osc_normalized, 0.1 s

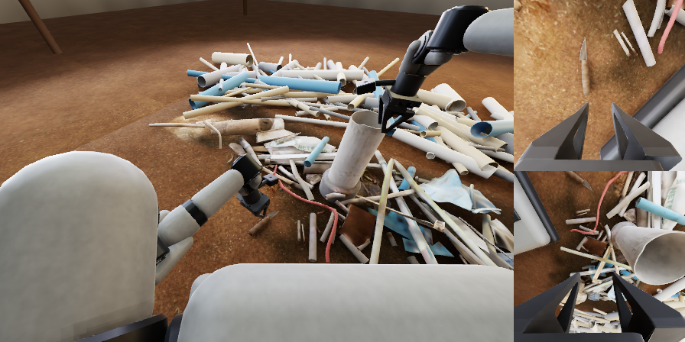R 534 -293 463, -6 6 -100, 95 -29 -7, 50. L 437 51 163, -2 -27 -96, -72 -67 20, 37. Base. Camera 63 62 762, 69 0 -72, 0 -100 1

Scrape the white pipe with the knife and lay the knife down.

done
